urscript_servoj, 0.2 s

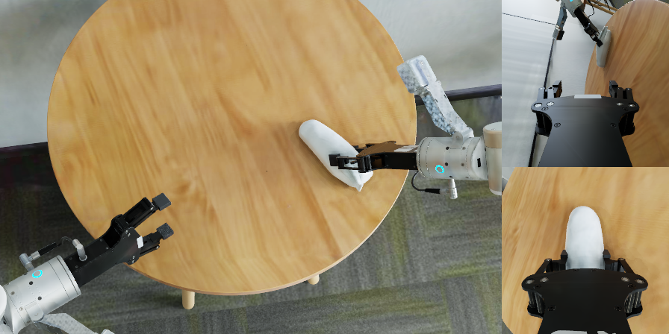R joints 38 17 -18 -48 15 46 50, 558 -139 30, 32 69 -65, 44 -72 -54, 40. L joints -27 58 61 -83 39 -32 20, 448 142 132, 53 -83 -19, -25 6 -97, 68. Camera 178 40 1056, 34 -3 -94, -8 -100 0
servoj([0.6672, 0.2899, -0.3082, -0.8333, 0.2615, 0.8062, 0.8803]) # right
rq_move(109) # right
servoj([-0.4750, 1.0091, 1.0718, -1.4507, 0.6873, -0.5655, 0.3423]) # left
rq_move(5) # left

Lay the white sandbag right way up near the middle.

servoj([0.6571, 0.2921, -0.3075, -0.8518, 0.2614, 0.8080, 0.8766]) # right
rq_move(175) # right
rq_move(0) # left
